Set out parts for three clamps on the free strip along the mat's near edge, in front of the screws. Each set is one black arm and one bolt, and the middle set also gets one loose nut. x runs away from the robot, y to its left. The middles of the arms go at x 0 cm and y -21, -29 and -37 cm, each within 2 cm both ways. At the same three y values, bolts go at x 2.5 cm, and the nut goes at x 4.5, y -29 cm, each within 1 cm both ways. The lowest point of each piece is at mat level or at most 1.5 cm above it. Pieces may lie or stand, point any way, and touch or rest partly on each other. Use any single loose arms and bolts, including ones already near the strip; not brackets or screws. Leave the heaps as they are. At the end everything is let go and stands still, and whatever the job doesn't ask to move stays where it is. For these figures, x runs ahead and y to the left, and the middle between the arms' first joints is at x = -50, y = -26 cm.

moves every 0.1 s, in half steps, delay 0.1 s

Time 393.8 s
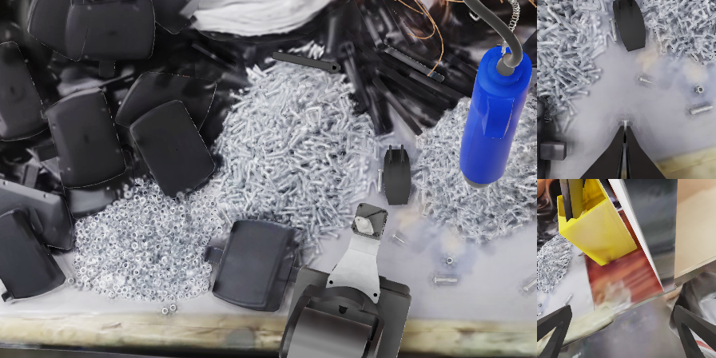C573 R564770287502563577586539466099e552782184 L495784306515586548596500471002e431759234

L494500501
L493496503e490490508
L493496503e490490508
L492498502
L493498503
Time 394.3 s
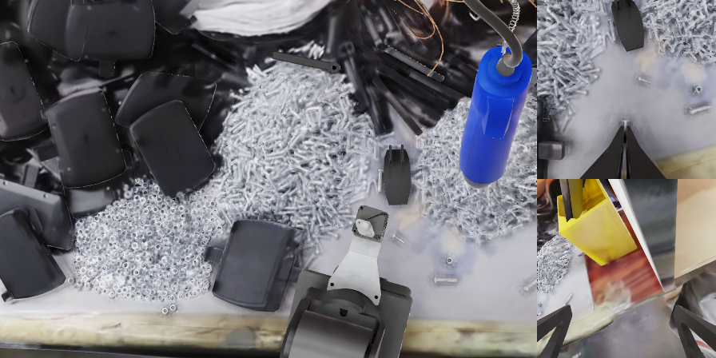C573 R564770287502563577586539466099e552782184 L495784306515586549596500471002e430758234

L493498503
L493500503
L493500503
L493500503
L493500503
L493500503
L494500501
L494500501
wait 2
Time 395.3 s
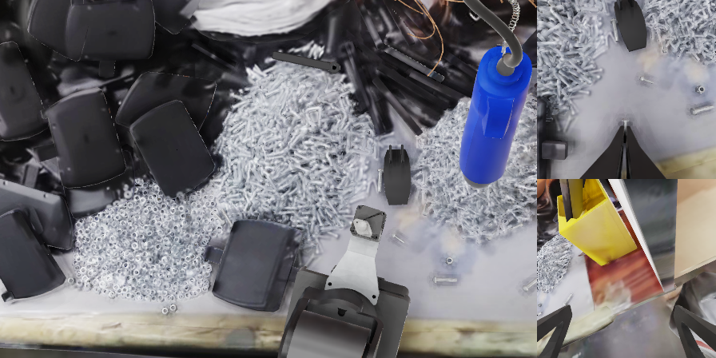C573 R564770287502563577586539466099e552782184 L495784306515586549596500471002e430758234

L498500499497500501514
L500500500497500501514
L499500502500500500511
hold
hold
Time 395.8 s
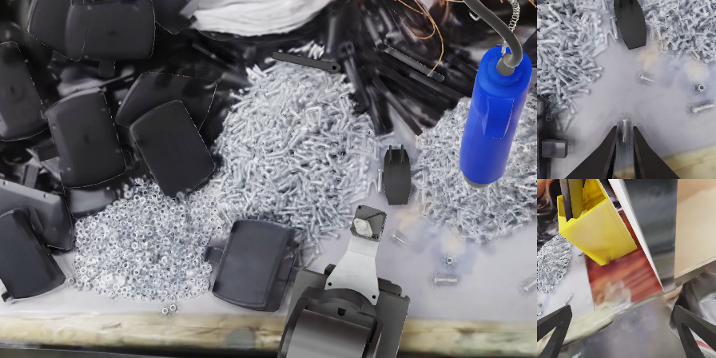C573 R564770287502563577586539466099e552782184 L495784306515586548596500471015e430758234

hold
L499486509
L499472516
L499454539502492497500
L501444555503486495500
L503454568501480491500e527462547
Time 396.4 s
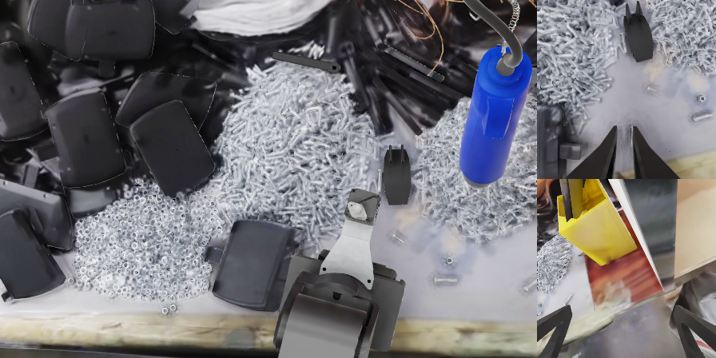C573 R564770287502563577586539466099e552782184 L492779310512587548597501474015e430755238

L517464572501478487500e540464546
L511472570501478491500
L513486567499476490507
L514490572499474490507
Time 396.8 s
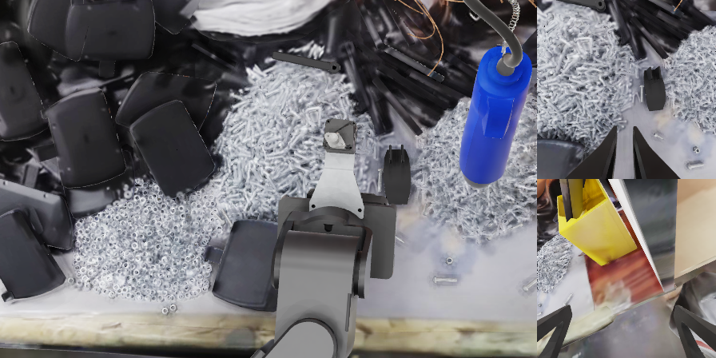C573 R564770287502563577586539466099e552782184 L492773324510585551599495490016e436748246

L515492571496476491500
L521498569496476491500
L521504562498478492500
L523512547495482492500
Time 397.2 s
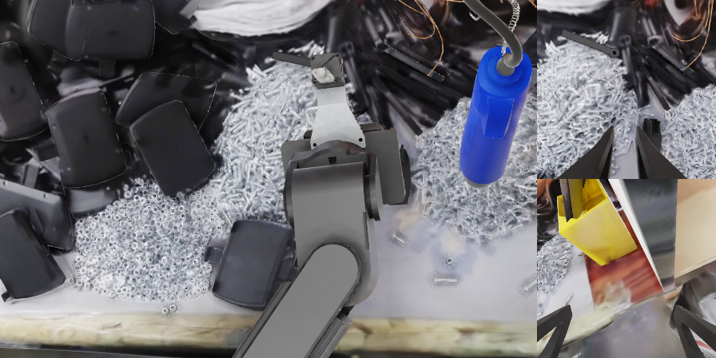C573 R564770287502563577586539466099e552782184 L493772339506585553599489508021e447742252

L520512536494484494500
L515506521498490496500
L519508514498494496500
L520512513498496496500e523478512
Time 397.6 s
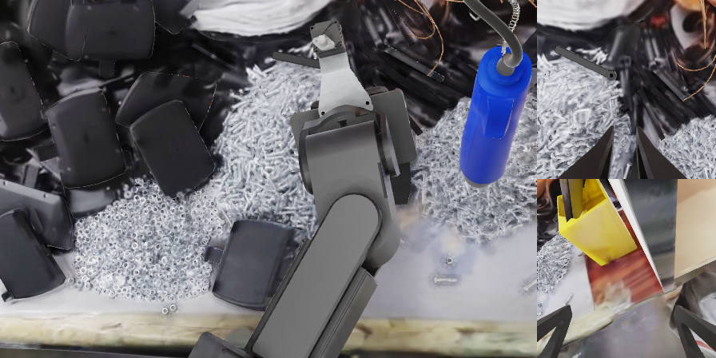C573 R564770287502563577586539466099e552782184 L494774346503585553597486517021e455736256

L521510511498496496500
L519502512
L524506507501498498500
L525508506
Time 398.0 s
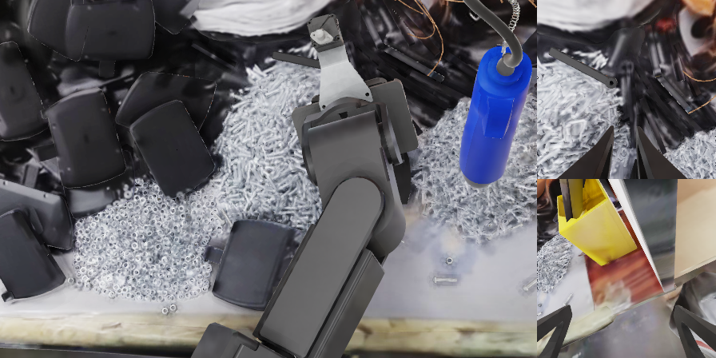C573 R564770287502563577586539466099e552782184 L494777348501585552597485521021e457733257

L526504507498500496500
L522500506e521472511
L518496504
L512492503
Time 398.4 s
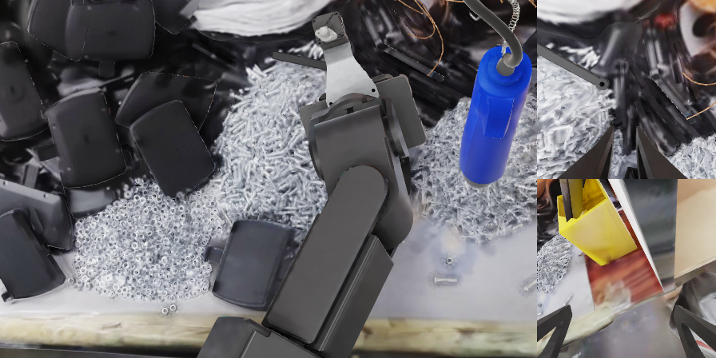C573 R564770287502563577586539466099e552782184 L496779350503586551596483523021e460730259

L512494500
L514494499
L514492499
L514494499
L516492501
L514494499
L514494499
L514494499
L514492499
L514492499
L515492502
L516492501
L514492499
L516492501
L516492501
L516492501
L516492501
L516492501
L516492501
L516492501
L514492499
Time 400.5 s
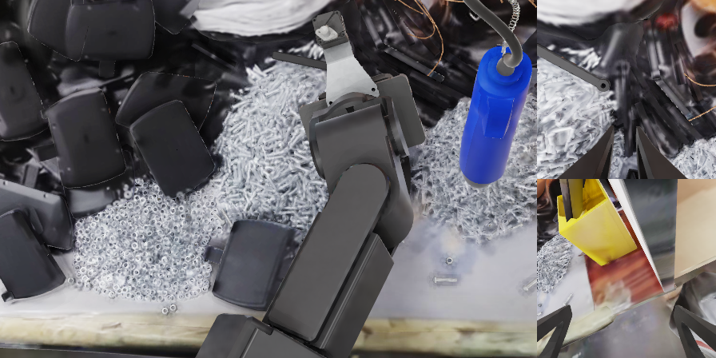C573 R564770287502563577586539466099e552782184 L496779350502586551596484523021e460729259

L512494500
L504496500
L504496500
L504496500
L504496500
L504496500
L504496500
L504496500
L504496500
L506506494500500500500
L506518487497498501500
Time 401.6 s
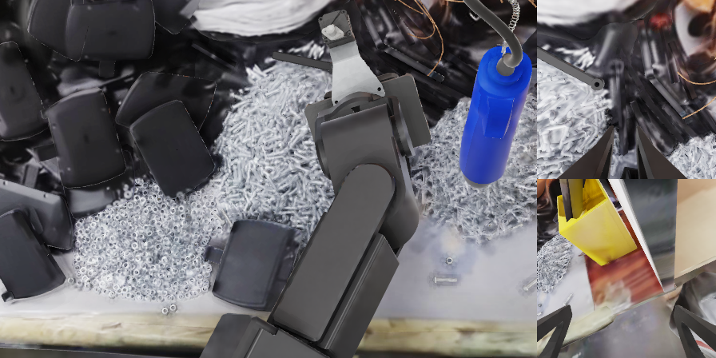C573 R564770287502563577586539466099e552782184 L497779350502586551596484522021e461729259

L505528484
L506530483496502500500
L503532480494502499500
L499528486
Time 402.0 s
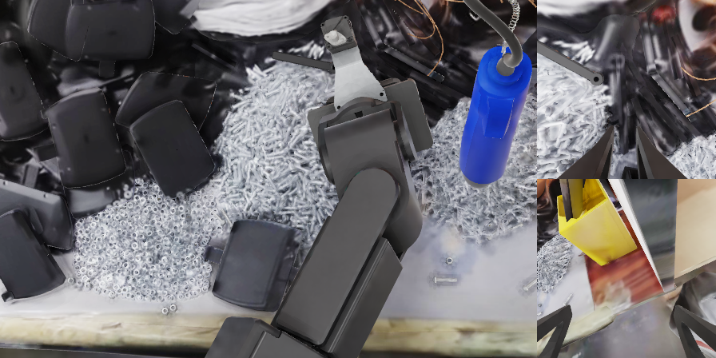C573 R564770287502563577586539466099e552782184 L497781349502586550596485523021e461730259

L498518492
L498518492497500501500
L499520490e497498501
L498522487496498500500
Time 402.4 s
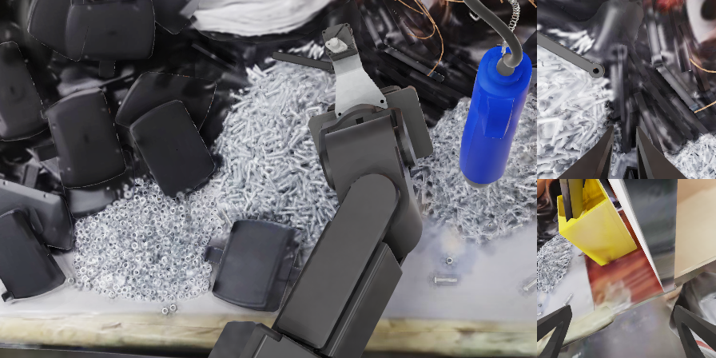C573 R564770287502563577586539466099e552782184 L498783347503587550596484523021e462731258

L491514495498500503493
L491514495497500501493
L493514493497500501490
L493514493497498501494
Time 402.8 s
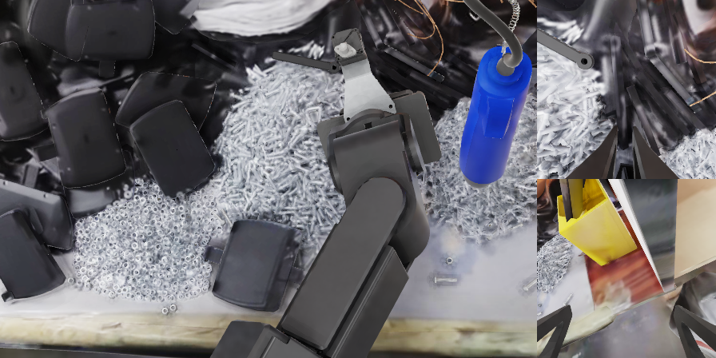C573 R564770287502563577586539466099e552782184 L500784347503587549596484522014e462731258

L491514495497498501490
L494514494497500501493
L491514495497500501494
L491514495497498501494
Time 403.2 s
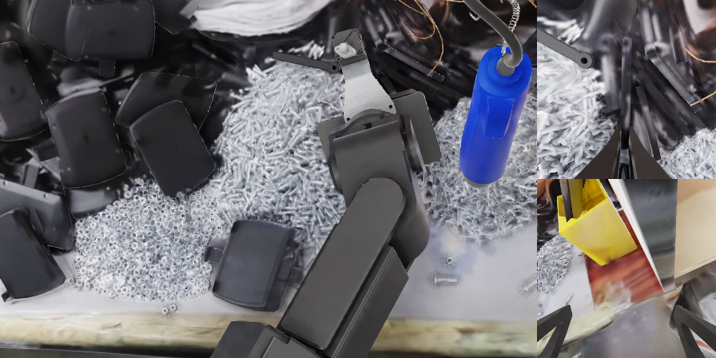C573 R564770287502563577586539466099e552782184 L499784347503587549596484522007e462730259

L491514495497498501494
L492496505500498500494
L491478515504498500494
L491468518
L493458524507500500494
L493460524507500500494
L493474515504498500494e494480510
L487474506
